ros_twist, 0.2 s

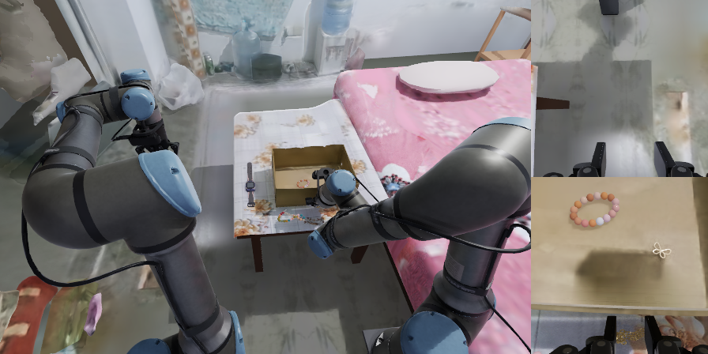R 525 -192 36, 44 0 -90, 2 -100 0, 27. L 577 359 242, -26 0 -97, 1 100 0, 44. Camera -109 42 909, 68 -3 -74, -8 -100 -3

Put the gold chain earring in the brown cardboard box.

right_twist: {linear: {x: -0.038, y: 0.004, z: 0.199}, angular: {x: 0.00, y: 0.18, z: 0.00}}
right_gripper: {position: 0.000}
left_twist: {linear: {x: 0.000, y: 0.000, z: 0.000}, angular: {x: 0.00, y: 0.00, z: 0.00}}
left_gripper: {position: 0.045}
